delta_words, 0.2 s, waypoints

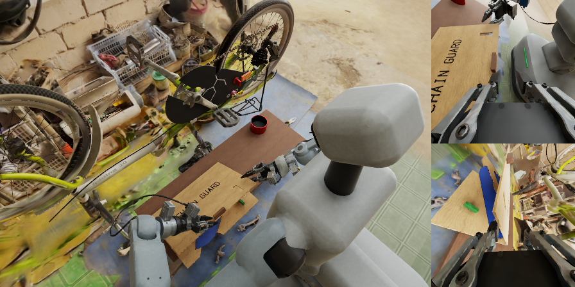R 129 1159 557, -89 40 -21, -45 -84 31, 33. L -13 1083 342, 75 59 29, 61 -45 -66, 33. Camera 1436, 0 84 55, 100 0 0

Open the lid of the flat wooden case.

R left 8 up 15 away 10 tipnear 7 cw 3 tipleft 1 open 1 L right 9 down 11 near 24 tipaway 6 tipleft 6 open 1
